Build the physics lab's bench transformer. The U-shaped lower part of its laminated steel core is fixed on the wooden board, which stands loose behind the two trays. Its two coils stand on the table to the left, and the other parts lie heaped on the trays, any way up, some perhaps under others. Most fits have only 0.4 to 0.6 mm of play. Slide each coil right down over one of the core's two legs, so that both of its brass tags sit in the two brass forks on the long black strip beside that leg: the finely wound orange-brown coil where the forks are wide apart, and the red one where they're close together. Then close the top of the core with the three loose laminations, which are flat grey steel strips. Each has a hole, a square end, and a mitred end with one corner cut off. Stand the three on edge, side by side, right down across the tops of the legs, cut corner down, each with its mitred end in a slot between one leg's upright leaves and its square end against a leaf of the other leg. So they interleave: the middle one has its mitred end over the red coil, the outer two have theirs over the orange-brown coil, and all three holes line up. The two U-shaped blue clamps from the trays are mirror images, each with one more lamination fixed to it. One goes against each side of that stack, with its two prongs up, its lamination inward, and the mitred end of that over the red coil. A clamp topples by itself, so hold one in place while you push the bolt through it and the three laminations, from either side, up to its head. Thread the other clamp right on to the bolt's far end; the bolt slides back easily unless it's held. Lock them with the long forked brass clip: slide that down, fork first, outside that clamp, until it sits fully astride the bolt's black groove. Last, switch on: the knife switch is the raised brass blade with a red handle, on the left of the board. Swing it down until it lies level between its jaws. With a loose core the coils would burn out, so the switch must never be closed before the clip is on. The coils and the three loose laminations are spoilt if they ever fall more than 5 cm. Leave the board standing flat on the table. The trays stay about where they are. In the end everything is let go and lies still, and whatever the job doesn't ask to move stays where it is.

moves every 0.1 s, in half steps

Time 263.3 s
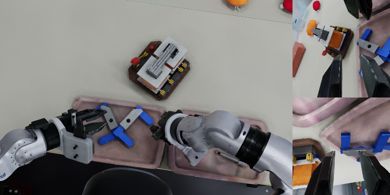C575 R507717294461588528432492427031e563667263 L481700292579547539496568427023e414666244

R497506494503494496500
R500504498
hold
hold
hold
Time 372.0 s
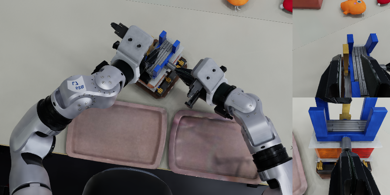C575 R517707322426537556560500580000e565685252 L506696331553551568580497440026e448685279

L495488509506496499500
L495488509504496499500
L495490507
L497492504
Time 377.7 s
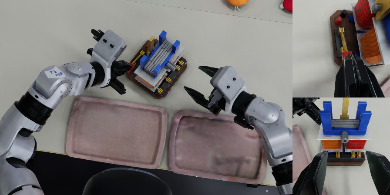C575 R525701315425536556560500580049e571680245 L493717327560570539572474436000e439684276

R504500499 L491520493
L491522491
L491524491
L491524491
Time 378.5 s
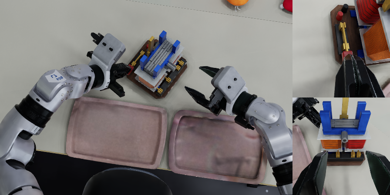C575 R526701315426536556560500580049e571680245 L492720326560570539572474435000e439685275

L493516493
L493514493
L493514493
L493514493
L495512495
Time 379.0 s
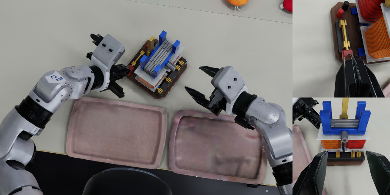C575 R526701315426536556560500580049e571680245 L492721326560570538572474436000e439685275

L496508497
L496508497
L498506496
L498506496
L498506496
L498506498
L498506498
L498506498
L498504498
L498504498
L498504498
L498504498
L498504498
L498492498
L498478498
L492472499500498500514
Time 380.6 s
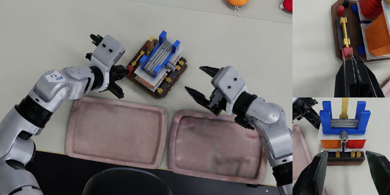C575 R526701315426536556560500580049e571680245 L491721325558573537573474436001e438685275

L488464504505498495508
L485460508511498491520
L490456513514498486515
L496456515514500484509
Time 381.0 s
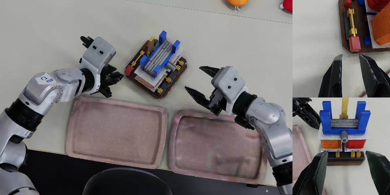C575 R526701315426536556560500580049e571680245 L486720324557573538574475438022e435684273

L500458514514500484518
L498460514514500486518
L498460514515500488510
L498460516515500488500
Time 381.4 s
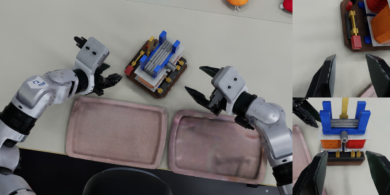C575 R526701315426536556560500580049e571680245 L484718324559570540573474437039e432684271

L498460516513498488500
L500464516513498488500
L506466515511500491500
L510468513509500491500
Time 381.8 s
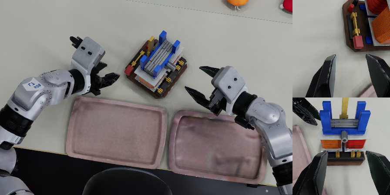C575 R526701315426536556560500580049e571680245 L482717324560568542574474437039e431684270

L508470513509500493500
L508468515509500493500
L510470515509500491500
L507474511507500493500
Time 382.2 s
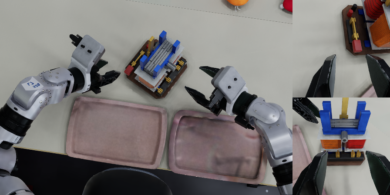C575 R526701315426536556560500580049e571680245 L483715325561566544573474437039e431684270

L505484507505500495500
L502492504
L502494502
hold
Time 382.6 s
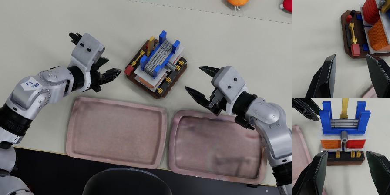C575 R526701315426536556560500580049e571680245 L483714326562564545573474436039e431683270

hold
hold
hold
hold
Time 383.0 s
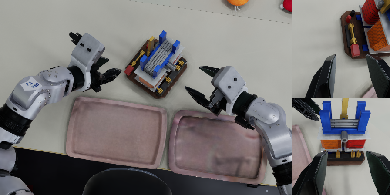C575 R526701315426536556560500580049e571680245 L483713326562564545573474436039e431683270

hold
hold
hold
hold
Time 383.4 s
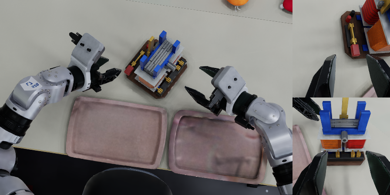C575 R526701315426536556560500580050e571680245 L483713326562564545573474436039e431683270

hold
hold
hold
hold
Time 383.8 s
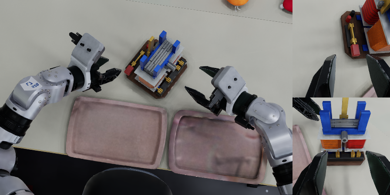C575 R526701315426536556560500580050e571680245 L483713326562564545573474436039e431683270

done
